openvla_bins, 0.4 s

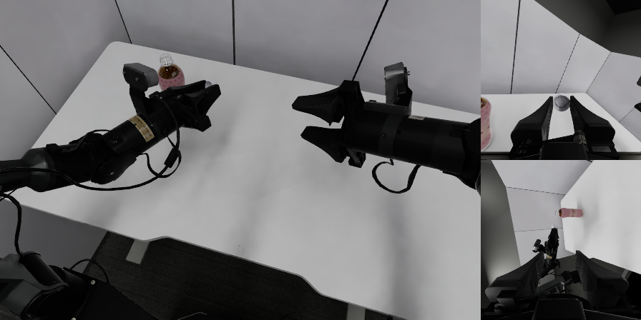R 100 -61 455, -76 -25 60, 34 63 70, 55. L -60 -128 557, 71 -57 40, 67 39 -63, 29. Camera 696, 0 -50 -86

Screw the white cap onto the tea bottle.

109 121 128 118 107 139 142 145 140 98 136 162 137 0
